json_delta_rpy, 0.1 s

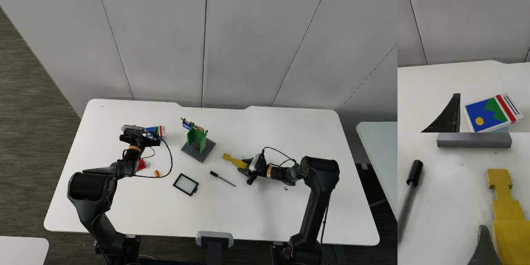R 385 -168 13, 40 76 -51, 88 -48 -2, 43. L 449 279 191, 94 -8 -32, -9 -100 -2, 92. Camera -80 48 1042, 53 0 -85, 4 -100 3

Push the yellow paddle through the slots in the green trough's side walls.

{"right": {"grip": 0.00}}
